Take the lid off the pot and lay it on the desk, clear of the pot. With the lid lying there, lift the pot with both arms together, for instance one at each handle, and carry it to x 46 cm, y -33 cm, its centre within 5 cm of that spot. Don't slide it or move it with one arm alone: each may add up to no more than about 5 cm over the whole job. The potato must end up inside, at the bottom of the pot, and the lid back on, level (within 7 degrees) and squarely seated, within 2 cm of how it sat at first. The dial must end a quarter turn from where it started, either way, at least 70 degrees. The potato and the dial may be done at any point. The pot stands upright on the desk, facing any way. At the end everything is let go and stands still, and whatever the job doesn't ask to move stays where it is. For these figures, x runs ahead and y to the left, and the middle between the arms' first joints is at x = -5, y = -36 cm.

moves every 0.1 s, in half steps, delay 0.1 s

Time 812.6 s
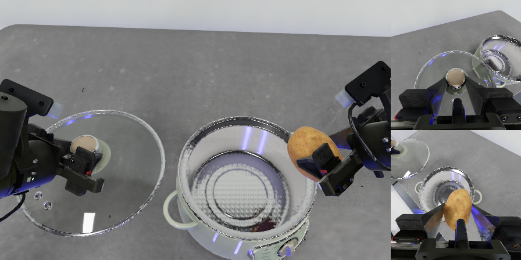C554 R542598310460581543579507561059 L457604314529573562590501457044

R415522523512534493490 L407548520514470493490
R441512524512528497490 L411552521516472493490
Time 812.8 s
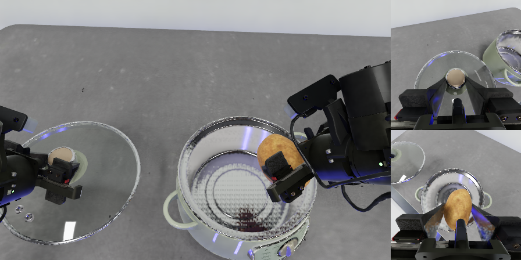C554 R532602310467582547584503554059 L446612314522574564594501466044

R461506520510522499490 L411554523518472495490
R485494517508514500490 L423542525518476495490
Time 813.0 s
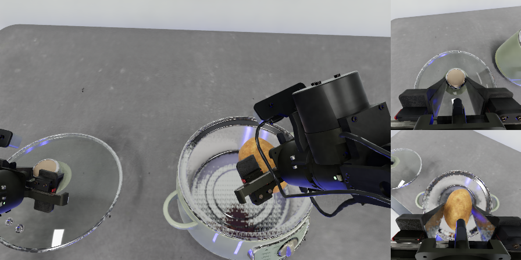C554 R526605310471582550587501549059 L437621313515574566597501476044

R497490514508508500490 L433532526518478497490
R503488512508506500490 L458508529520486497490
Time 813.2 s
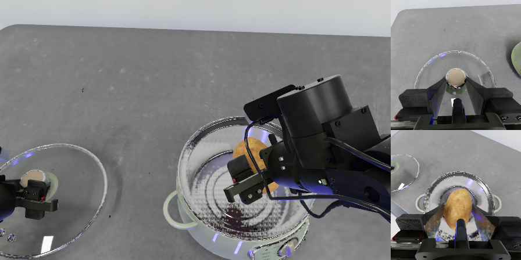C554 R524605311472582551588501547059 L428629313509574567599502485044

R501488512506504502490 L472496528518492497490
R503488512506504502490 L490480527518498497490
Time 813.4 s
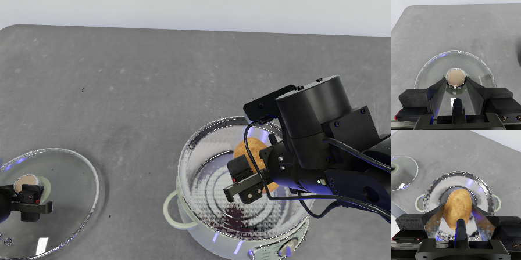C554 R524605311473582551589500546059 L424633313506574567599502490044

R503488512506504502490 L499472524516500497490
R501490510506504502490 L503468522516500497490
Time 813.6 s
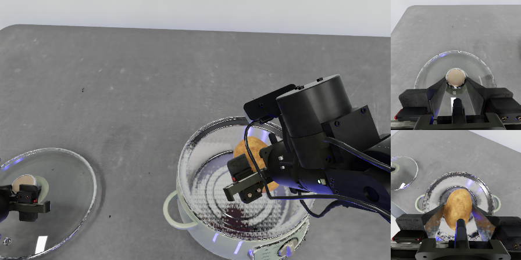C554 R524605311473581552589500546059 L423634314505573568600501491044

R500492506 L503470520516500497490
R500494504 L501470520514500497490
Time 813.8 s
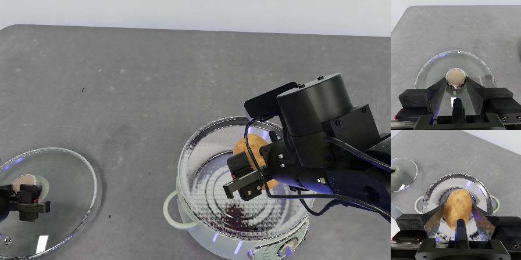C554 R525604312473580553589500545059 L423634314506573568600501490044

L501470520514500497490
L501474516512500499490
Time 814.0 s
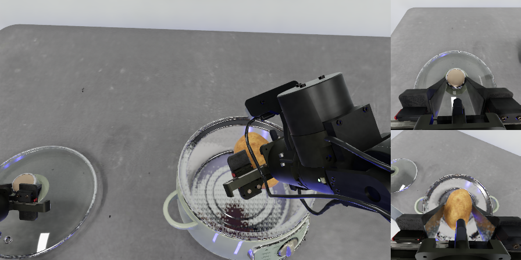C554 R525604312473580554589500545059 L423633315506571570600501490044

L503480512508500500490
L500488508
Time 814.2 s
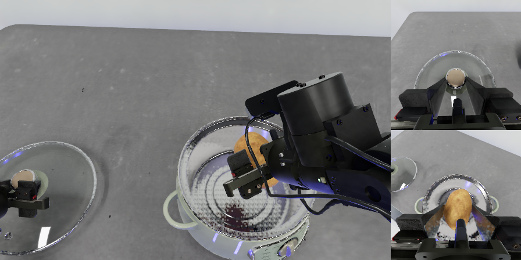C554 R525604312473580554589500545059 L423631316506569572600501490044

L500496504
hold
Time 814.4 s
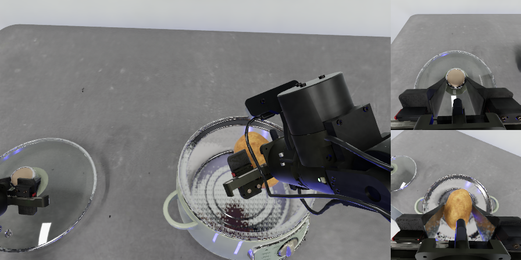C554 R525604312473580554590500545059 L424630316507569572600501490044

hold
R496522508 L500516500
R493546516 L500532500
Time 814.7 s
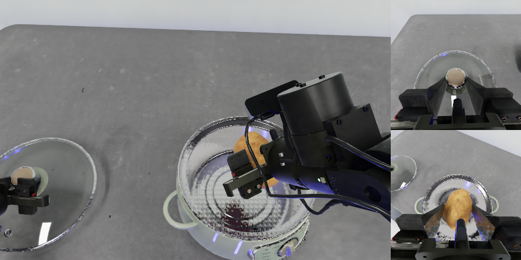C554 R524604313473580554590500545059 L424631317507568573600501490044

R490574527 L500546498
R488584533 L500550498
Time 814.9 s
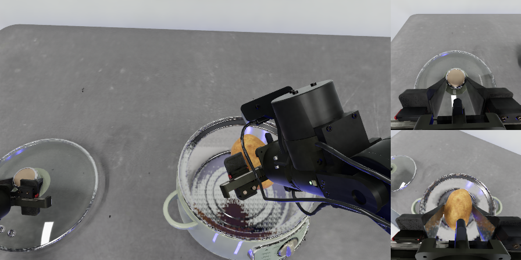C554 R524609314473580554590500544059 L424634317507568573600501490044

R486586537 L500538500
R486584537 L500526500
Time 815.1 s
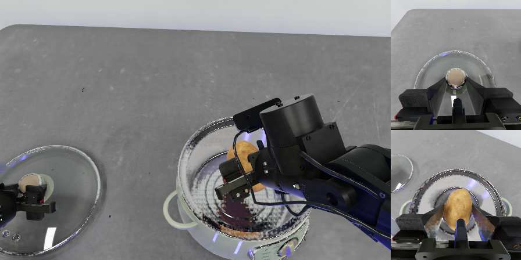C554 R523618317474580554590500544059 L423638316506569572600501490044

R488572531 L500514500
R487562525 L500510498
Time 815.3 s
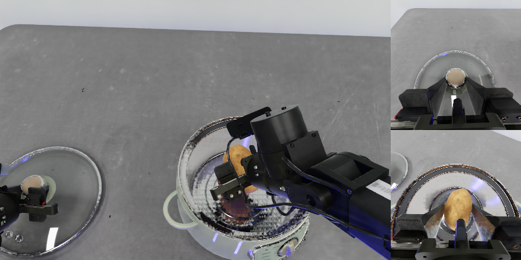C554 R522626320474580554590499544059 L424640317507568573600501490044

R491540517 L500508496500500500525
R495528510 L500508496500500500525
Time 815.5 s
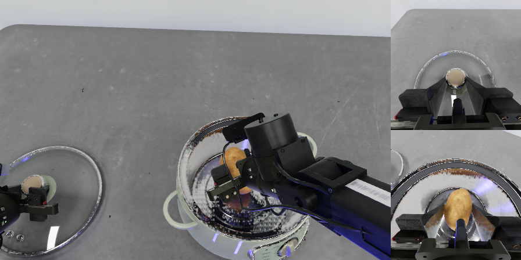C554 R521631322474580554590499544059 L424640317507567574600501490047

R496514504 L499510490496500500519
R498510500 L498526474486500501500
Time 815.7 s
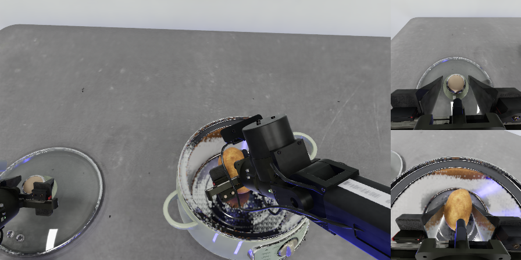C554 R520633323474579555590499544059 L424637320507563577600501491066

R500506498498498498520 L502518462484500501500
R500506496498496498520 L503510454484498499500
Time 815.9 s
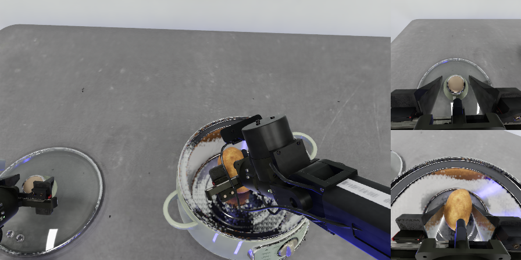C554 R520633323474579555590499544061 L424636320507562578600501490068

R504492492498498498514 L522502441481494489500
R505476486 L540500431481490481500
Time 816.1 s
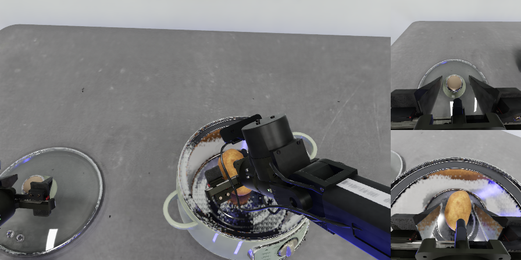C554 R520633323474579555590499544076 L425632317508561579600499490068

R513444477498498502500 L568502426480484467492
R518422473 L584506423478480459492
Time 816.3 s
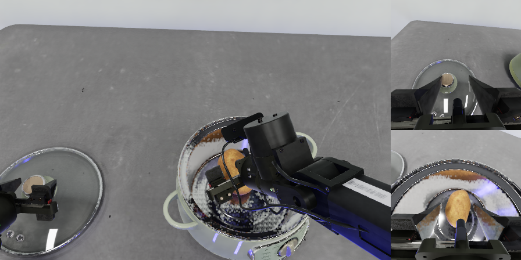C554 R521629322473579555590499544077 L432628313512560579599490492066

R536406474495500510500 L596510426479474453488
R551404477491502517500 L600512430479470451492
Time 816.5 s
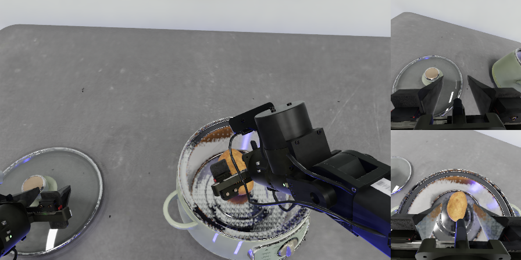C554 R523620321471578556590501545077 L443625307519559578597474496059

R570408490488502531486 L598510434481466449490
R578416499484502541486 L596506438485466449493
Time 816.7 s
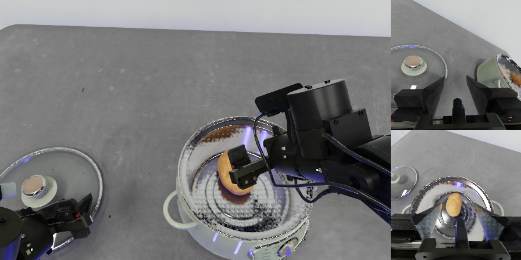C554 R529609321467576555590508543074 L455623302526558578590457503052

R591436509485500549481 L595504444487466451490
R595450510485500553488 L595500448489466453492
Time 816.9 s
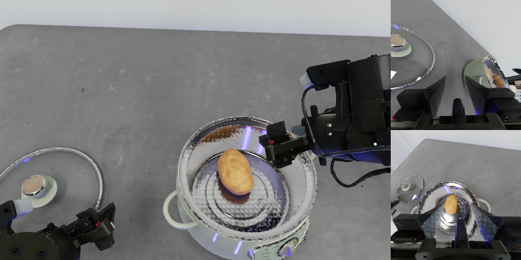C554 R538601322458573554589523539062 L467621296530555578579440511046

R593486512485498555483 L579502455492468460490
R587510513485498557488 L564506462494472468493
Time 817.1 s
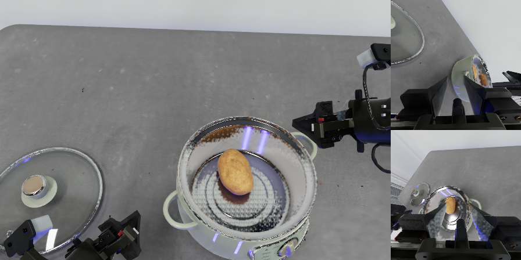C554 R549597325447567552585539536051 L479619291534551579566427519040

R571548512487498559489 L535510474495478482500
R557570511489500559494 L515516483496484492500
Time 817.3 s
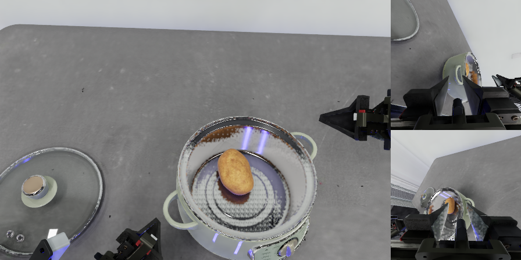C554 R558600327436558550576556533042 L487617288535547581554419524035

R532580506493500551494 L494522492498492504500
R518578505497502544500 L482528495499496512500
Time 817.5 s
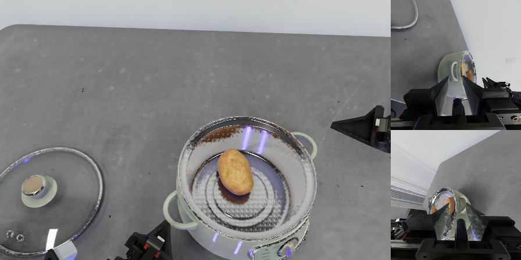C554 R563608328427548549565570528037 L490615287535546582547416527035

R508556504500500532500 L478530497499498516500
R506536504499500524500 L476532495499498520500
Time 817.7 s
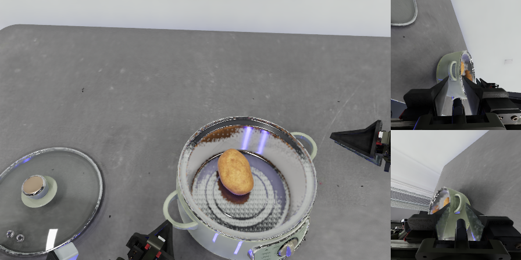C554 R565616328422540549557578526035 L491615287536545582545415527035

R500512502501500514500 L476532495499498520500
R498504498500500506500 L476532497499498520500
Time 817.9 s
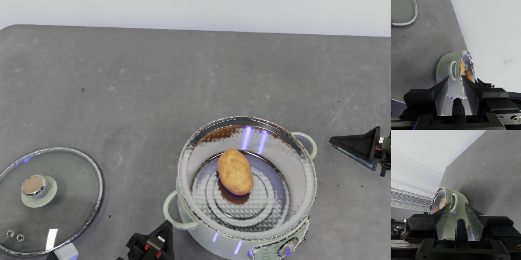C554 R565619329420535549552581526035 L490615287535545582546415527035

L480526497499500516500
R498498496 L488516499499500510500
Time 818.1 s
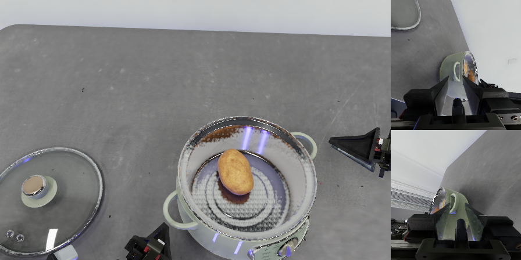C554 R565620329420535549552581527035 L489617287533547582549417527035

R498498496 L494508500
R498498496 L496504500
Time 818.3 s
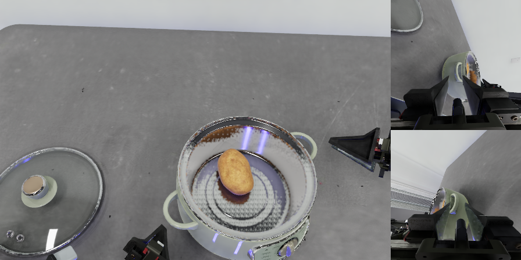C554 R565620329420535549552581527035 L488619286532548582551419528035

R498498496
hold
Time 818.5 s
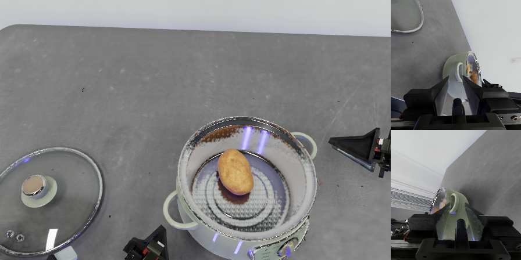C554 R565620329420534549551582527035 L488619286531548582552419528035

hold
hold
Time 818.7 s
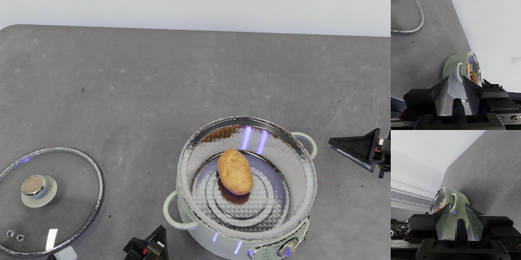C554 R565620328420534549551582526035 L488619286531548582552419528035

hold
R485506509 L509508517
R467514520 L516516535
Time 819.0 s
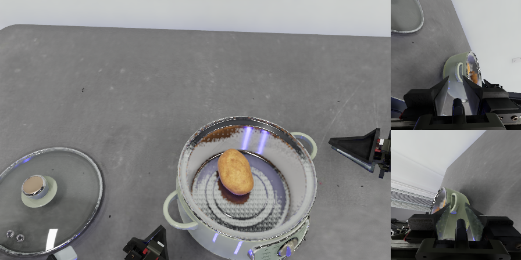C554 R565620328419534549550582526035 L488619287531548582552419528035

R458518529 L524520541
R462520530 L528518540
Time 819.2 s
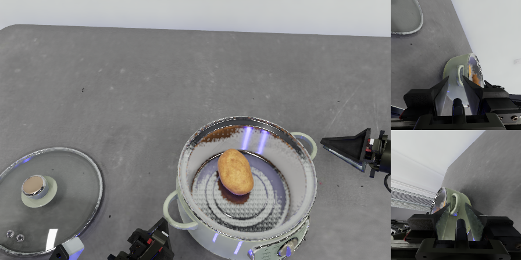C554 R561621330419533548549583527035 L488621291529549582553420529035

R473516526 L524512529
R483514519 L521506519500504496500
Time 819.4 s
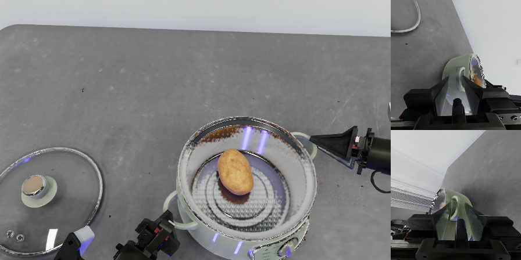C554 R557622332419533548549582528035 L490624295529549582553420529035

R495510512498504498482 L514500507500504496482
R498508508498504498482 L510498503500504496482
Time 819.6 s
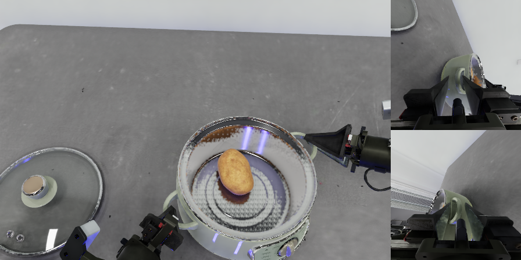C554 R556623333419533548550582527031 L491624296529549582553420528031

R500506506500502498473 L508496500500502496474
R500506506500502498481 L508496500500502498482
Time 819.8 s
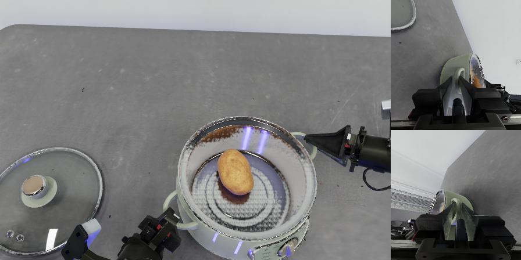C554 R556623333419533549550583526016 L491624297530548582552419528015

R498494504500500500488 L504494498498502500489
R498488504500500500488 L504488498498502500489
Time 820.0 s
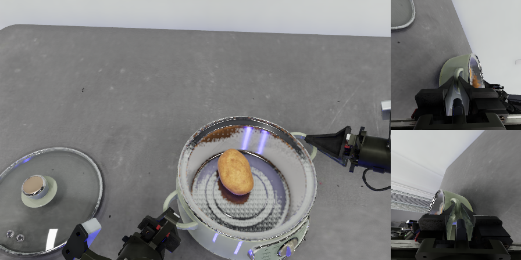C554 R556623333420534549550582526013 L492624297530548582552419528013

R498472504500500500488 L504474498500502500489
R498458504 L504458500
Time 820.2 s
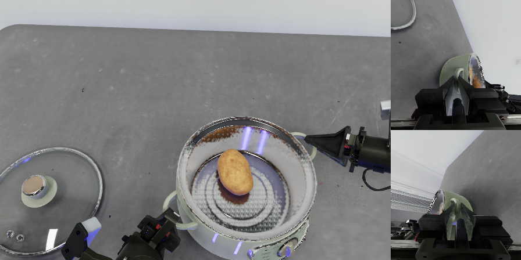C554 R556623333420534549550583525013 L491624297530550581553420529013

R491446519 L497444514
R484432533508500502490 L488434529506500496490
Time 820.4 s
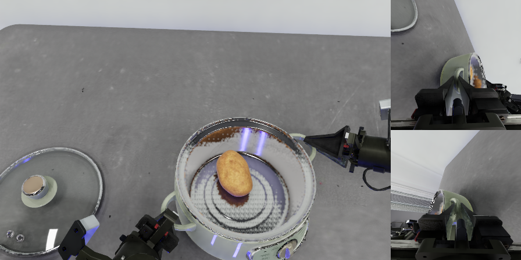C554 R555623333420536548551583522013 L490623296530552580554422531013

R467430558510500501490 L473434554510500495490
R456436575512500501490 L464440570510500495490
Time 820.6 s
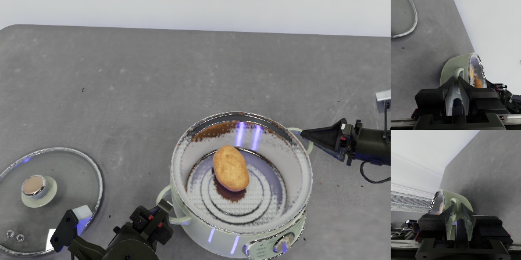C554 R553620335420538547552583521013 L488619299530553579554422532013

R443446594512500503490 L451450585512500495490
R438456600512500503490 L445458593512500495490
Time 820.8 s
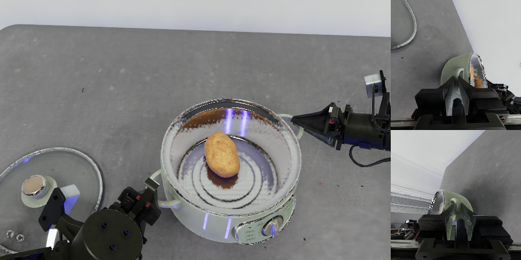C554 R548617342420538547552583521013 L483617305530554579554423533013

R436460604512500503490 L444460598514500493490
R438458604512502505490 L446458599514502493490
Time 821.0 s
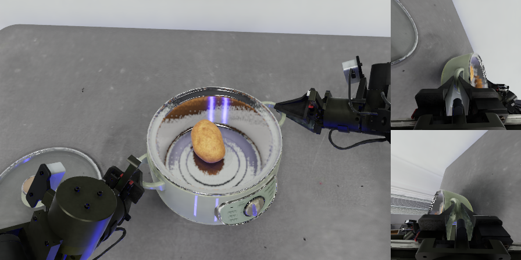C554 R541617350420539546552583521013 L476618313529555578554423534012

R438458606514502505490 L446458601516502493490
R440458608514502503490 L448458603516502493490
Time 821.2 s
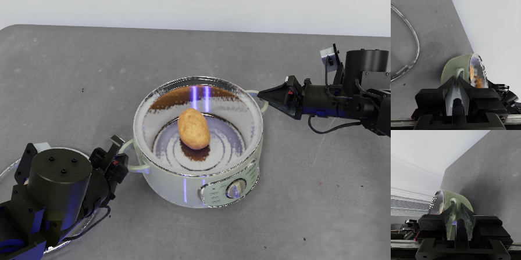C554 R534618359420539545552583520013 L470618322528556578554424535013

R446460603516502503490 L452460601518504493490
R450464597516504503490 L458462597517504491490
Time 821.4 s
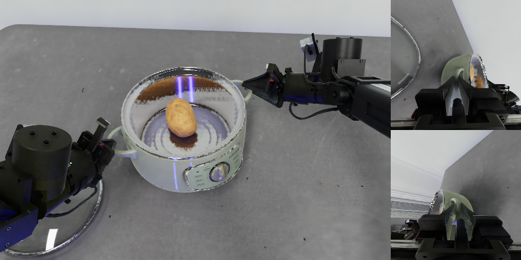C554 R527619367420539545552583520013 L463619330528557577554424536013

R465476580516504503490 L471474580517504491490
R476484566516504503490 L482480565519504491490
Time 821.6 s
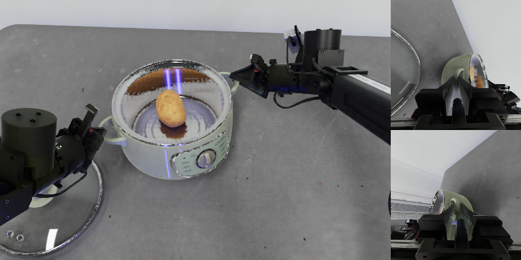C554 R522621374420540544552583520013 L458621337528557577554424537013

R491488547518504503490 L499484546519504491490
R498500532514504503490 L506492532517502491490
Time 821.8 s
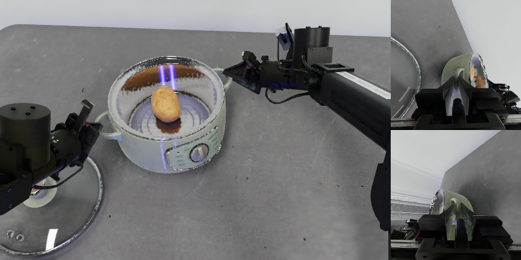C554 R519622378419538545551583522013 L455623341529556578554424535013

R503504522512504501490 L509494519513502491490
R503508514508504502490 L509498513512502491490
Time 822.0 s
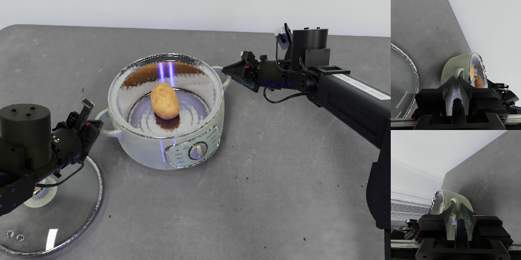C554 R519623380419536547551583524014 L455624343530553579554422532013

R501506510506504500490 L507500510508500494490
R499506510 L506500506504500494490
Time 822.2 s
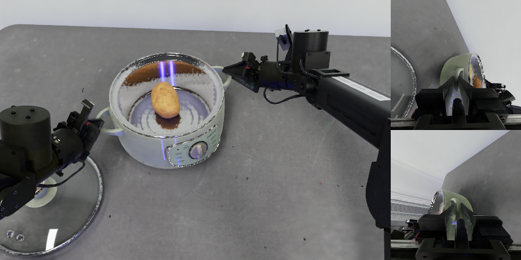C554 R520623381419535548550583525013 L456624344530550581553420530013

R498506508502504500522 L506500504502502496523
R498506506502502500522 L506500502502502496523
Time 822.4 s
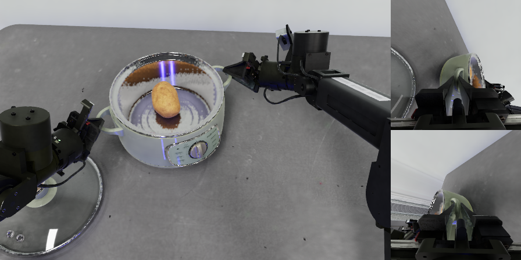C554 R520623381419534548550583526015 L456624344530550581552420529015

R500506506502502498516 L506498500502502496517
R504506504 L504494498
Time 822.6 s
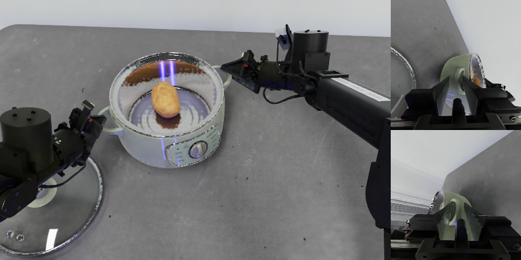C554 R519623381419534548550583526032 L456624344531550581552420529033

R517500491500504500500 L497490482500502500500
R531492480 L488484469498500504500
